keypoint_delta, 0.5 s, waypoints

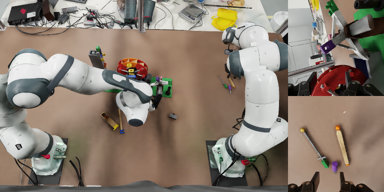R 632 1018 662, -4 83 -56, 100 3 -3, 40. L 44 904 562, 19 38 91, -24 91 -33, 59. Camera 1092, 2 90 45, 100 -2 0

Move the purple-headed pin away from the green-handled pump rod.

R504513503507497492507493491 L500500500502496501499504498
